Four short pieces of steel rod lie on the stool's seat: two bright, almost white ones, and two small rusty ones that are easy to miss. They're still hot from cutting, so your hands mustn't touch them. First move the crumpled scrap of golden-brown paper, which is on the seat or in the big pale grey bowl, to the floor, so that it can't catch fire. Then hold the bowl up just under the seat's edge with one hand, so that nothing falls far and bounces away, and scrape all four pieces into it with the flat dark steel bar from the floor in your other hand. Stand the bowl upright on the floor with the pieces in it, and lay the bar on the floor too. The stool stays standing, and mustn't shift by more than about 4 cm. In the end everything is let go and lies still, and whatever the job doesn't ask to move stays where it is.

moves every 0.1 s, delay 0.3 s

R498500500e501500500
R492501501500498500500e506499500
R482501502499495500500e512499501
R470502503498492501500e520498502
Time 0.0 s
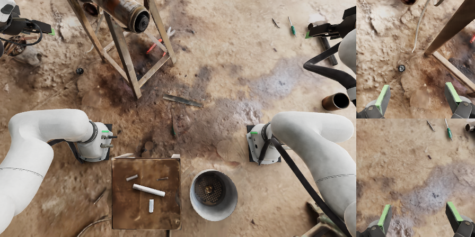C578 R632640357498589546600503498091e617595209 L367639363501588547600501497091e382594214

R458503503498489501500e528497504
R446505501497486501500e535495507
R436506498496483501500e541494511
R427506493495481501500e546493515
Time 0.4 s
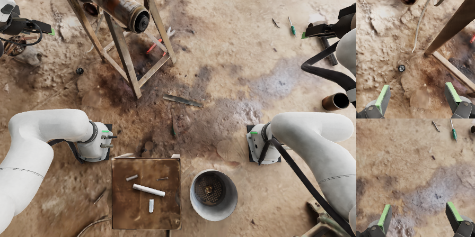C578 R627640358496589546600503504091e620595209 L367639363501588547600501497091e382594214

R421507487494479500500e549492521
R415507480493477500500e551491526
R412506472493476499500e552490532
R410506463493474499500e551489539
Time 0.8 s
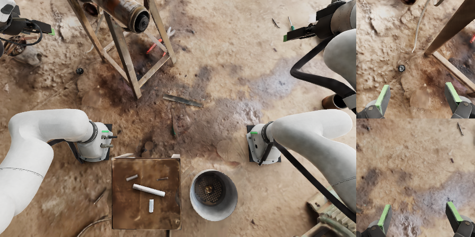C578 R605642357485590541597504525091e635594213 L367639363501588547600501497091e382594214

R409505454493473498500e550489545
R411504444493472497500e547488551
R415504434493471496500e542488556
R421504425493470496500e537487561
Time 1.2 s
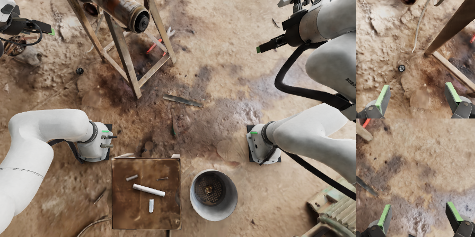C578 R577645347476592531586505551091e651592223 L367639363501588547600501497091e382594214

R428504417494470495500e531487564
R437504410494470494500e524488566
R446504404495470494500e517488567
R456503401496470493500e510488567
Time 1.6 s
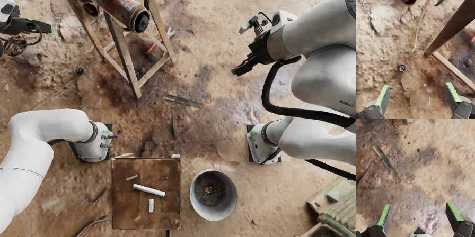C578 R555648328471594519568506573091e663590237 L367639363501588547600501497091e382594214

R467503399496471493500e503488566
R478503399497472493500e496488564
R488503401498473493500e491489560
R497502404498474493500e486489556
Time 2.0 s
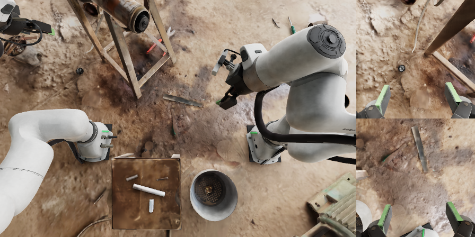C578 R537651295472596505537506593091e671588259 L367639363501588547600501497091e382594214

R505502409499475493500e482490551
R511501416499477493500e479490546
R516501424500479494500e477490540
R519500432500481494500e477491534
